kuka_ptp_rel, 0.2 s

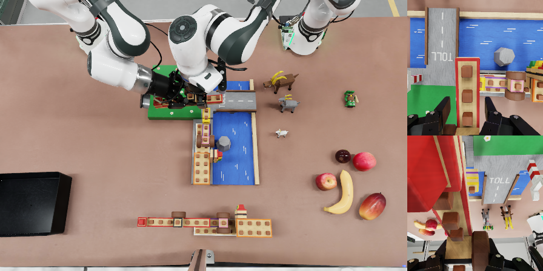R joints 17 8 25 -125 79 146 68, 424 -18 256, -2 79 -61, -100 -1 2, 52. L joints -74 30 28 -83 -9 104 -135, 433 25 248, -1 13 -99, 100 1 -1, 52. Camera 855 34 1047, -33 -1 -94, 0 100 -2

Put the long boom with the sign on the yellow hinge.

R: GRIP(12.0)
L: PTP_REL {A1 -0.22, A2 -0.29, A3 0.08, A4 -0.41, A5 0.19, A6 0.35, A7 -0.15}
L: GRIP(11.3)
